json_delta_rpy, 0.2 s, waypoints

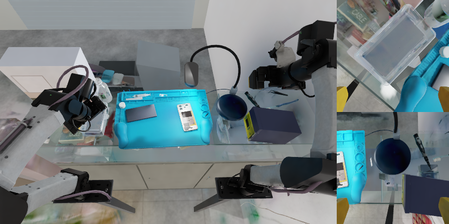R 280 -351 301, 47 2 -88, 0 -100 -2, 94. L 247 293 153, 39 18 -90, 68 -72 15, 93. Camera -114 2 762, 52 -3 -85, -2 -100 2

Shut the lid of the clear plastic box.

{"right": {"position": {"x": 0.2, "y": 0.3, "z": 0.3}, "rotation": {"roll": -0.2, "pitch": 0.2, "yaw": 0.2}}, "left": {"position": {"x": -5.3, "y": 3.7, "z": 4.5}, "rotation": {"roll": 1.5, "pitch": -0.2, "yaw": 0.4}, "grip": 1.00}}
